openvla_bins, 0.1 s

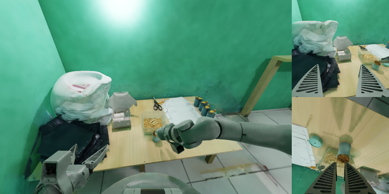R 82 218 733, -21 25 95, -88 38 -29, 23. L -230 212 494, 1 -19 98, 100 1 -1, 119. Base. Camera 678, 0 -84 -54

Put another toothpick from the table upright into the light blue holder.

133 127 125 130 125 100 52 128 128 128 128 128 128 253 128 128 128
